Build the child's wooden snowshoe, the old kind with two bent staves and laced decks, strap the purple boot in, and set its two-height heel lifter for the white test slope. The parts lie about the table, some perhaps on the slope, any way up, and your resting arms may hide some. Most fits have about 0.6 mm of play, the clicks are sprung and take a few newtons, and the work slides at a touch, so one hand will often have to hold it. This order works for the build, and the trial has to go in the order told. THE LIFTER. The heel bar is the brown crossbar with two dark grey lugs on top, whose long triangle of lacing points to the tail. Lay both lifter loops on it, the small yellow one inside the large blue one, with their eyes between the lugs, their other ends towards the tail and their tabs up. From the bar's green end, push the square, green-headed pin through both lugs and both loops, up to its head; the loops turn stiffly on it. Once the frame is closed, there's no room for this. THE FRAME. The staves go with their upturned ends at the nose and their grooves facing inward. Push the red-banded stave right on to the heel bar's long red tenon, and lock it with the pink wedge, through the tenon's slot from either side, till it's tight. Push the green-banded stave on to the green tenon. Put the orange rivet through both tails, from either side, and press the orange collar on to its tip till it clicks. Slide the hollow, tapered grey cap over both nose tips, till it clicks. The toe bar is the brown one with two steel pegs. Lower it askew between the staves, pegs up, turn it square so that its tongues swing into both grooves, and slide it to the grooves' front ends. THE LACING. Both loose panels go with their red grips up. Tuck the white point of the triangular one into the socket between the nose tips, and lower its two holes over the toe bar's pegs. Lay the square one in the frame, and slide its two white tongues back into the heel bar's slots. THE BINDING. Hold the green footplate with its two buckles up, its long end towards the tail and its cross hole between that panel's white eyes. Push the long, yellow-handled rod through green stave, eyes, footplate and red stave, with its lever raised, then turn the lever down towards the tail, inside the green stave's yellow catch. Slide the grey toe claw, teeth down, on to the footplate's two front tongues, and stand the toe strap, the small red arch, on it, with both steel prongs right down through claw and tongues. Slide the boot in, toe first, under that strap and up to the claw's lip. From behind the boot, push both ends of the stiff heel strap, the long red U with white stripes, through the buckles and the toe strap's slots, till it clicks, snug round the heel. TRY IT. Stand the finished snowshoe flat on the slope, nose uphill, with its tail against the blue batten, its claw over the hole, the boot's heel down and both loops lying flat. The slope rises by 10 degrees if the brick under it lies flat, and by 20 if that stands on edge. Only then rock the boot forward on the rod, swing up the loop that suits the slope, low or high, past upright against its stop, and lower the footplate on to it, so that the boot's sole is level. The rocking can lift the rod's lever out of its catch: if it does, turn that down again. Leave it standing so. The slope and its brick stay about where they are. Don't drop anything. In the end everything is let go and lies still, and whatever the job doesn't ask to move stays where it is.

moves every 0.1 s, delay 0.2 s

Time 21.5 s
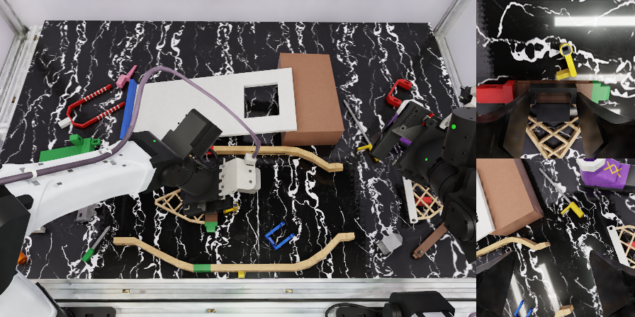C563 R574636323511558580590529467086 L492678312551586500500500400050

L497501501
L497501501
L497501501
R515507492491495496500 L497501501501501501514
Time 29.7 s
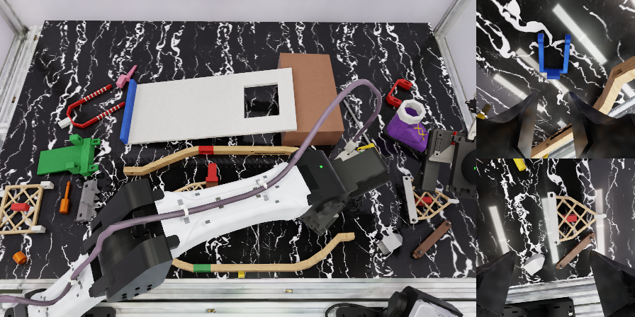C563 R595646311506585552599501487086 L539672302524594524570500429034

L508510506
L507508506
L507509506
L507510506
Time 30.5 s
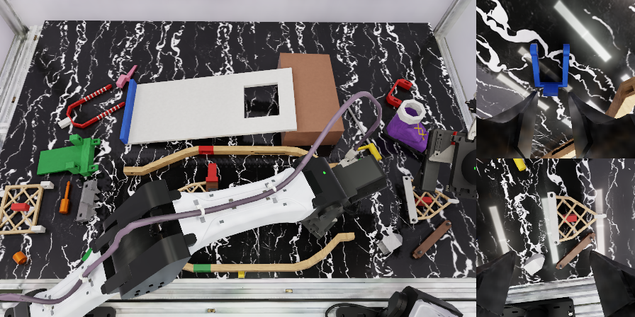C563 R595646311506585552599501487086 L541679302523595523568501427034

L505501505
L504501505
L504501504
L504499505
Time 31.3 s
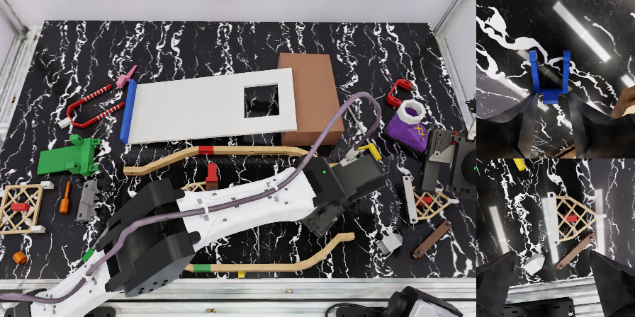C563 R595646311506585552599501487086 L542680303524594523568500427034

hold
hold
hold
hold
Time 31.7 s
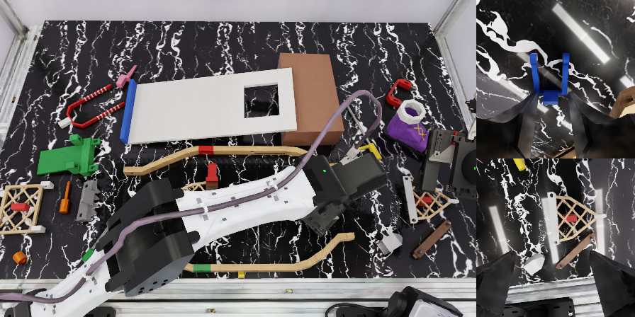C563 R595646311506585552599501487086 L542680304525594523568500427034

L499500499500500500473
L499500499500500500473
L499500499500500500482
L499500499500500500492
L499500499500500500492
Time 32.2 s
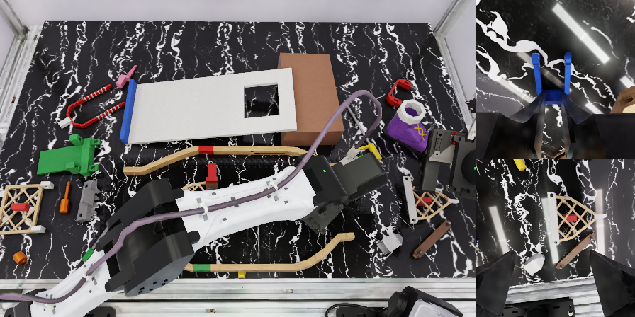C563 R595646311506585552599501487086 L542680304525594523568500427015

L499500499500500500492
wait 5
L497489499
L496478500
L480467502499507503490
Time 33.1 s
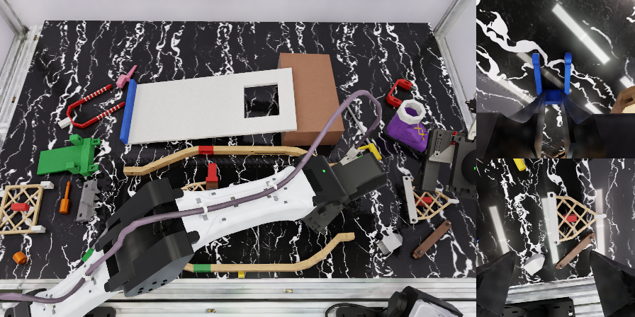C563 R595646311506585552599501487086 L542680304525594523568500427015

L464456504498513506490
L445453508497520506490
L430456512497525506490
L421471511495530506490
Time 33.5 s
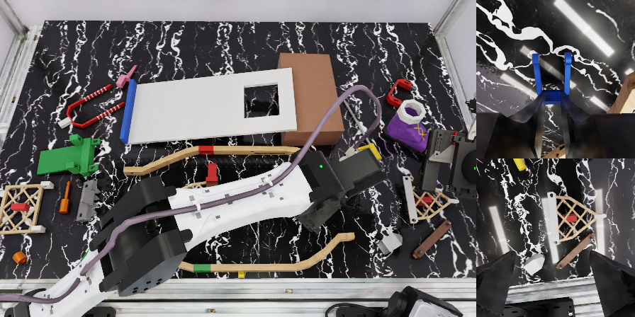C563 R595646311506585552599501487086 L535674304523596519561501421015

L422483510495533506490
L425492508494535505490
L427496507493537504490
L432501508493536501490
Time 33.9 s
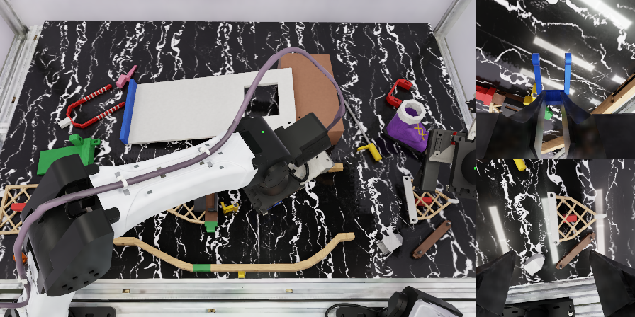C563 R595646311506585552599501487086 L509668308519598509540500409015

L436504507493535499490
L449507504494530497490
L463507503495525496490
L484502501497518495490
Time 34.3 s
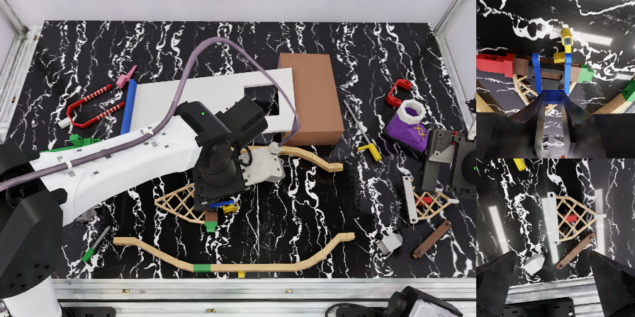C563 R595646311506585552599501487086 L486671311516599496514494401015

L497498500498512495490
L504495499499508496490
L504494498499505497490
L503494498499503497490
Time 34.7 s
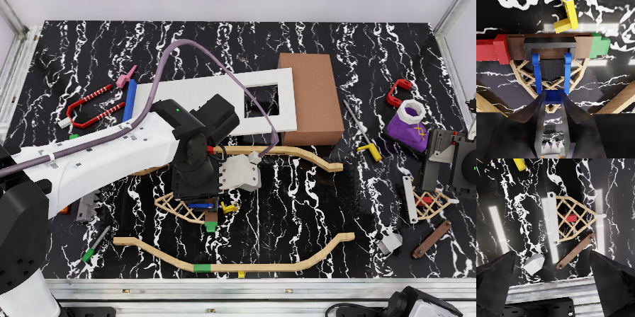C563 R595646311506585552599501487086 L481673312517598492500492400015

L502494497499502498490
L502494497
L501495498
L500497498
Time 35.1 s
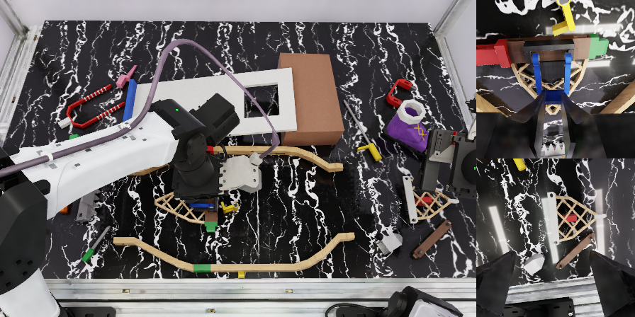C563 R595646311506585552599501487086 L482672312519598492498492400015

L499498499
hold
hold
L501498501
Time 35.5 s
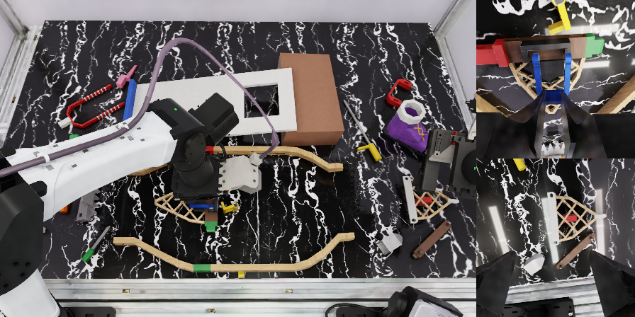C563 R595646311506585552599501487086 L482672311518598491497491400015

L502498502
L502499502
hold
hold
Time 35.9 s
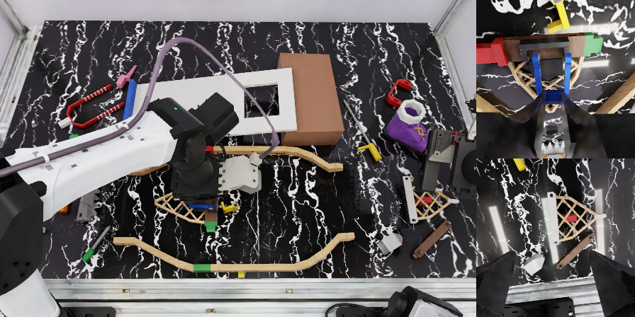C563 R595646311506585552599501487086 L482671312519598491497491400016

hold
L498502502499498498490
L497502503498497497490
L497502502498497497490
L498503502499498498490
L499503500
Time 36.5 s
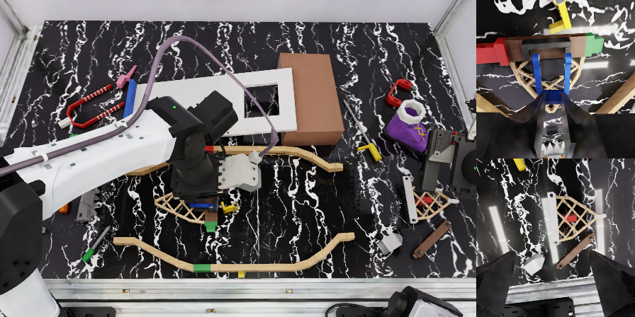C563 R595646311506585552599501487086 L481671312520597490499490401016

L500503499
L500503499
L500503499
L499503499
L498502498
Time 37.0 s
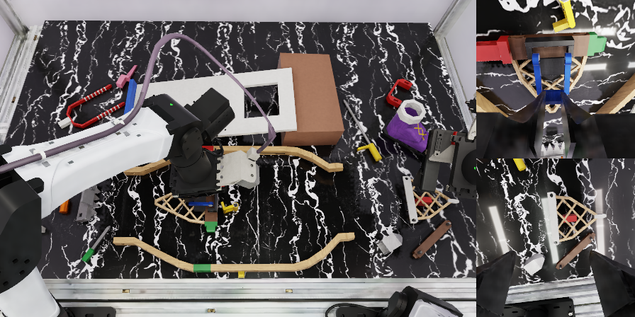C563 R595646311506585552599501487086 L482671313521597490499490400016

L498502498
hold
hold
hold
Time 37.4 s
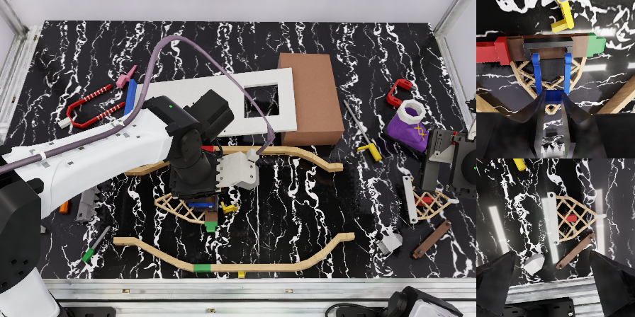C563 R595646311506585552599501487086 L481672312521597490499490401016

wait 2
L499502500
L499505500
L499506500
L500506500
L501504501
L501503501
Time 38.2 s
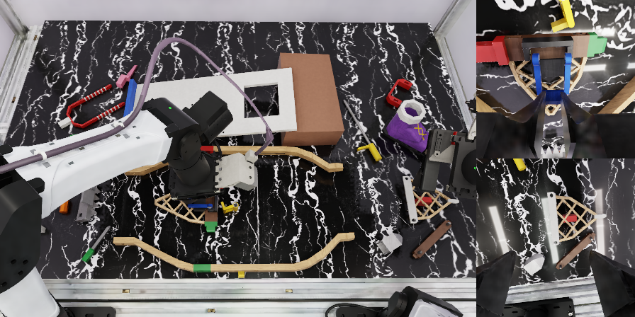C563 R595646311506585552599501487086 L481673312521597490500490401016

L501503501
L500503501
L500503502
L500503502
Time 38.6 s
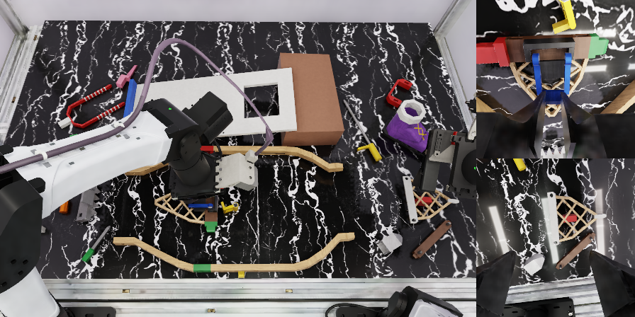C563 R595646311506585552599501487086 L481673312522597490500490400016

L500503502
L500503502
L501505502
L501506502501500499490
L501507502
L501508501502500498490
L501507500504500497490
L502506500506500495490
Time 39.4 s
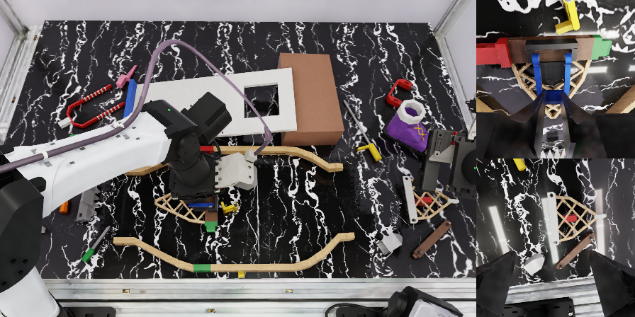C563 R595646311506585552599501487086 L481674313523597491500491400016

L503502500507500495490
L504501500507500495490
L505500501506500497490
L504499502504500498490
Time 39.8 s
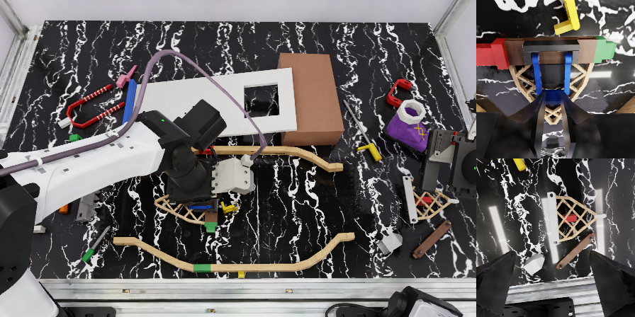C563 R595646311506585552599501487086 L480676312526596495500495400015

L504499503503499499490
L503499503
L503499502
L502499501
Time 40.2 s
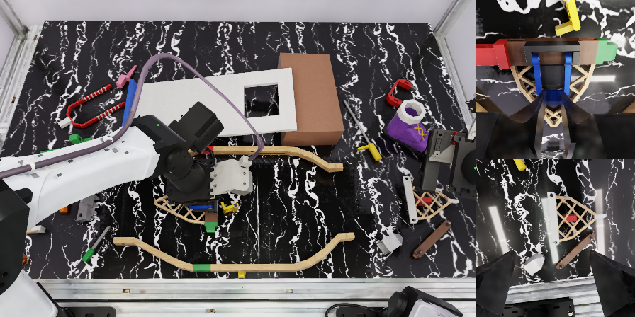C563 R595646311506585552599501487086 L481676312528596497500497400016

L502499501
hold
hold
hold
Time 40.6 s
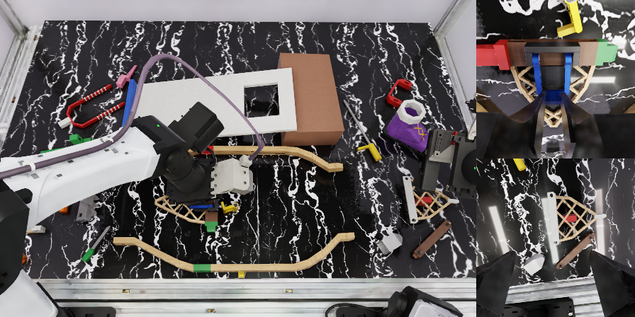C563 R595646311506585552599501487086 L481677313529596498501498400016

hold
hold
hold
hold
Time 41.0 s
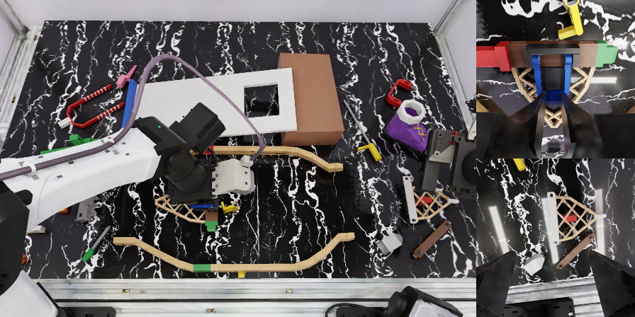C563 R595646311506585552599501487086 L481676313528596499501499400016

hold
R484505500500489500460 L499500500500501500514
R467510501499478501460 L499500500500501500514
R448517500499464501460 L499500500500501500513
R433523499498454502482
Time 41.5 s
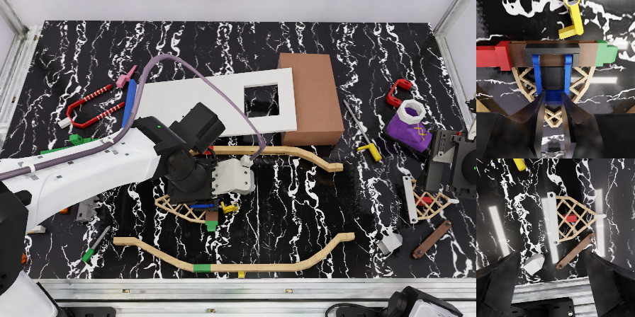C563 R594646312505585552600500490048 L481676313528596500501499400027

R428526497499450503487 L496491499
R427525498500449504500 L493481500
R427525499502449505500 L486467500500498500500
R426526498502449506500 L480457501500495500500
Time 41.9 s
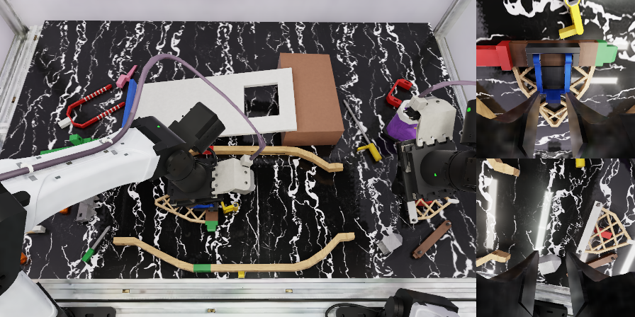C563 R576651312484587548596501529030 L481675313529596500501500400028

R426526498502449507500 L465458503502481498500
R426525497503449508500 L450463503502468496500
R425524497504448509500 L437472501502457495500
R424524496504448510500 L432479497501452495500
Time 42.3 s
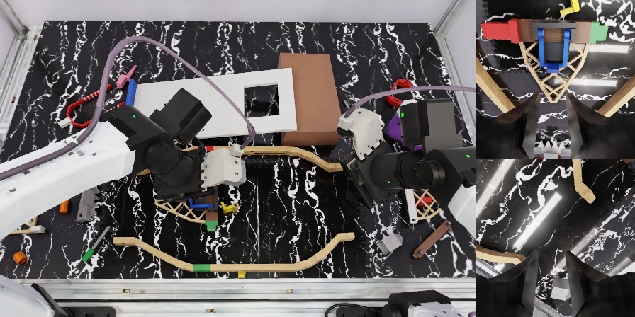C563 R553659312458585531566505575030 L474662314532594508512504401028

R423523495505448512500 L436483498501451495500
R422519497506448514500 L439484499501452494500
R423511501507450517500 L449487499500459494500
R422506503508451519500 L457491499499465495500
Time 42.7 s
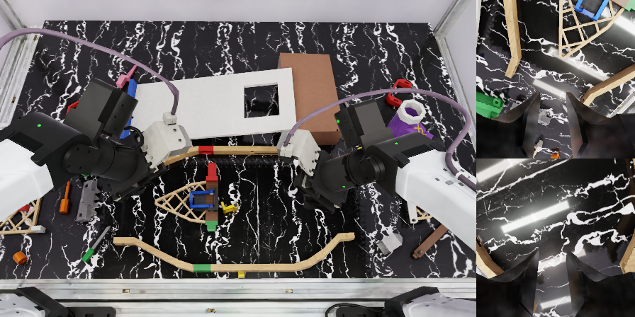C563 R533669310444583505523510597030 L454654314531591528556507417028

R433503500507459518500 L475497498498478497500
R444501495505465516500 L487503498496487498500
R464497492503476513500 L495506498496493499500
R478493493501485510500 L497506498496496500500
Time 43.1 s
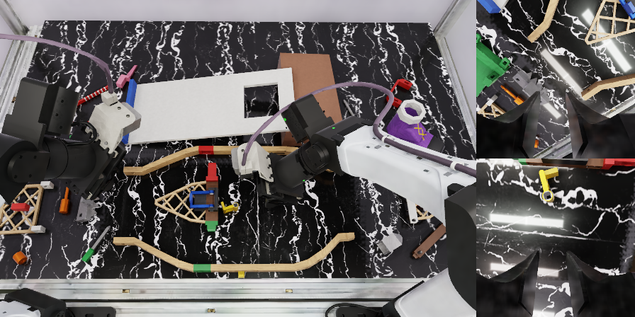C563 R514674312437576485482504598030 L444650314527588539576506435028

R488493491499491507500 L497506499496497500500
R491493490498494506500 L497505500497497500500
R492494490497495505500 L497505500497497500500
R492494490497495504500 L499504500498498500500
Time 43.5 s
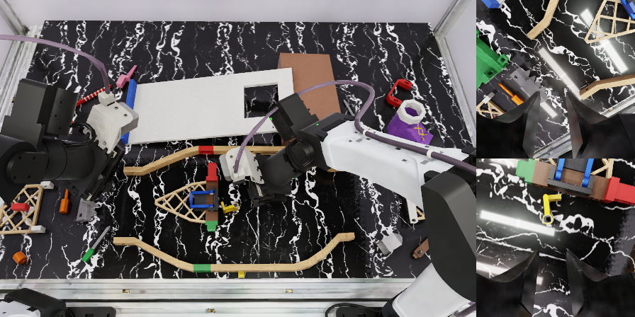C563 R510674313435574482473500596030 L443650313526589538577505437028

R493495491497496504500 L499503500
R495496492497497502500
R498499494498499501500
R500500496
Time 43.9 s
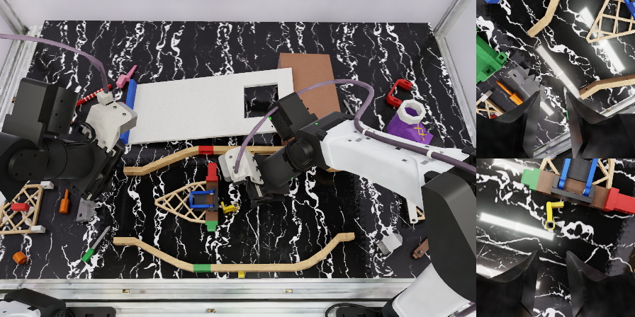C563 R509673312433571479470500595030 L443651313526589537578503438028

hold
hold
hold
hold
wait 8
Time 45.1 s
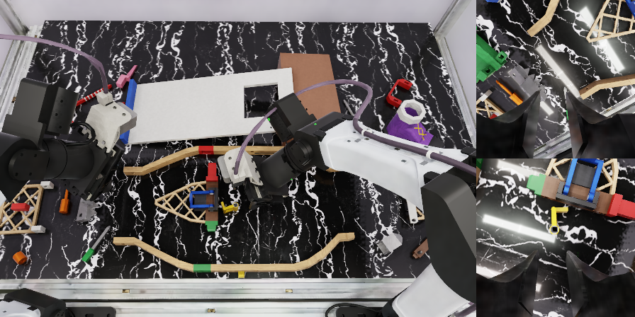C563 R508672311433570477469501595030 L443651313525589537579503438028

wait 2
R494505499500498500500
R488508498
R485509498500497499500
R486512499
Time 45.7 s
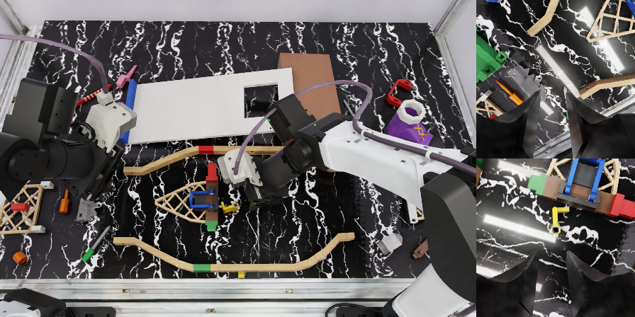C563 R507672310433570477468501595030 L443651313525589537579503438028

R490514501
R492512505
R492511506
R494510505
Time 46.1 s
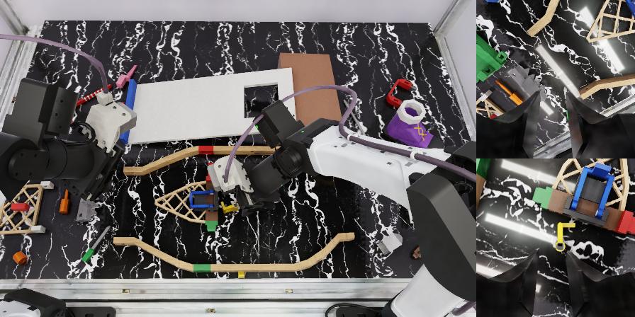C563 R503675308434570474466502594030 L443651313525589537579503438028

R494511504
R494512503
R496512503
R498511503
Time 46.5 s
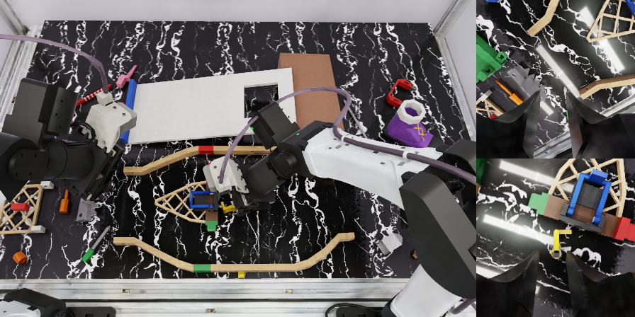C563 R502676308433570475466501594030 L443651313525589537579503438028

R500510503
R501509503
R501509502
R501508501
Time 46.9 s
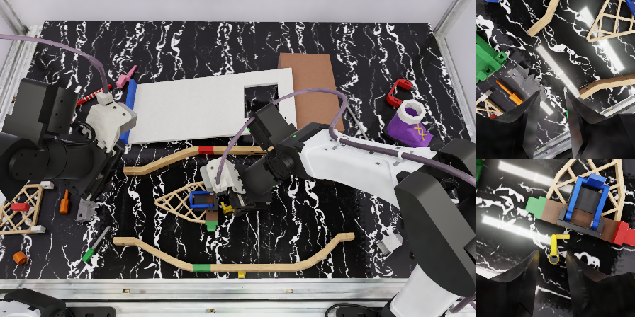C563 R500676308433570475466501594030 L443651313525589537579503438028

R501505501
hold
hold
hold
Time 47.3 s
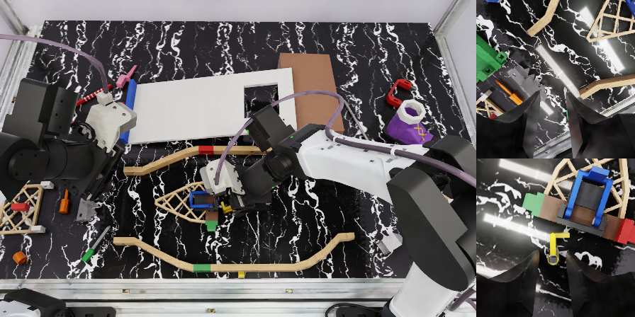C563 R501679309434571476467502594030 L443651313525589537579503438028

hold
R500500500500500501470
R500500500500500501470
R500500500500500501482
R500500499500500500489
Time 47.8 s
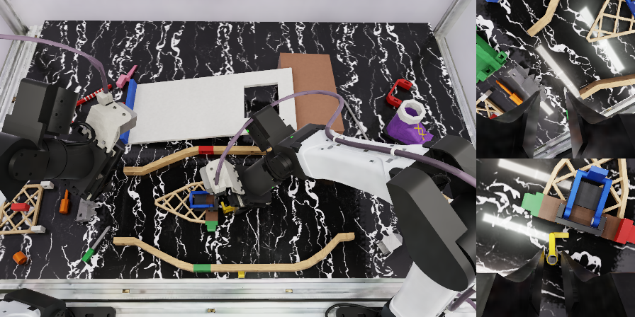C563 R501679309434571476467501594012 L443651313525589537579503438028

R500500499500500500489
R501500499500500500489
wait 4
R500488499501499500490 L511495498496504493500
R499477499502499501490 L522490496492508485505
R489467499514493505490 L535483493488513476500
R478457501526487509490 L545475492487516468500
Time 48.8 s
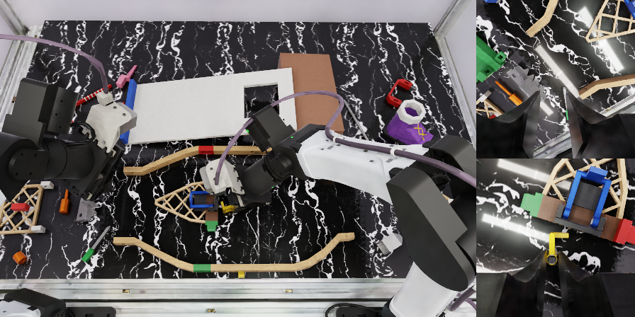C563 R501679309434571476467502594012 L444652313529589534578499437030

R468450504538482514490 L550471489487516464500
R464452507543480516490 L551470486487516462500
R464455512546481518490 L546472485488514466500
R463455516548482518490 L540473487490512470500
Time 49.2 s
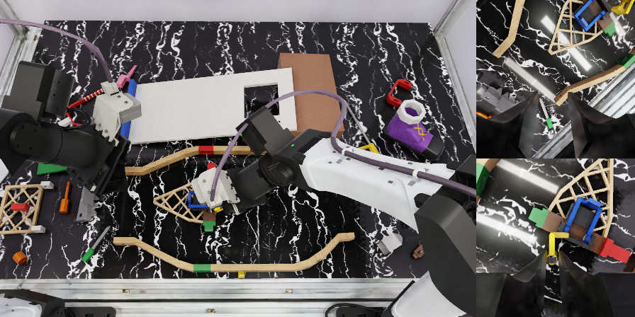C563 R495670306431570481456481588012 L453648312552583520568474431033

R462453517549483520490 L528476491494508479500
R460448517550484521490 L518480494497505486500
R464449517545487520490 L511483496499503491500
R468451517539490519490 L508486498500503493500
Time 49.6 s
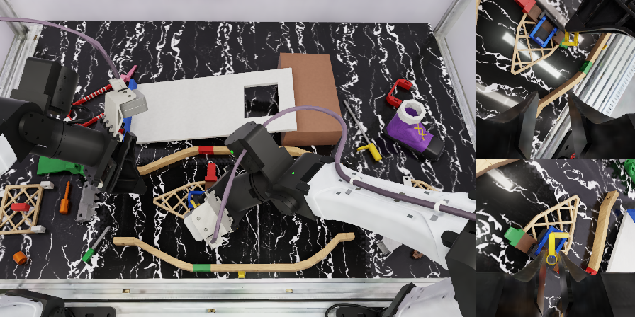C563 R484661306423563494446440560012 L463644309572569507552453429033

R478459516528495514490 L506487498500502495500
R486466514520498511490 L505488499500502495500
R492473511513500508490 L504490499500501496500
R495478508510500506490 L503494498
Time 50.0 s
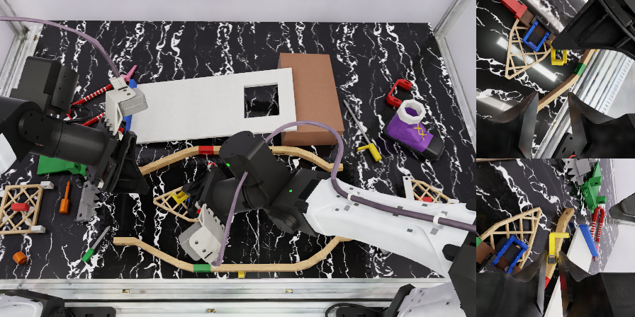C563 R478655308416555502450422538012 L464642309575566506549451428033

R496480507508500505490 L501498498
R496480506507500504490
R497482505506501504490
R497485504504501503490
